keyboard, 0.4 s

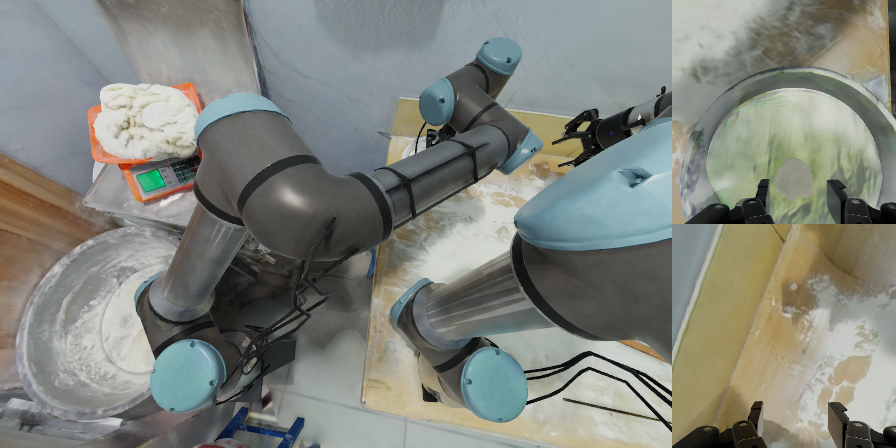R 558 566 424, -9 94 33, 22 34 -91, 54. L 296 651 475, 0 100 0, -98 0 20, 50. Camera 767, -2 92 38, 100 2 0

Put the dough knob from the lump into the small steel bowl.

R> x1
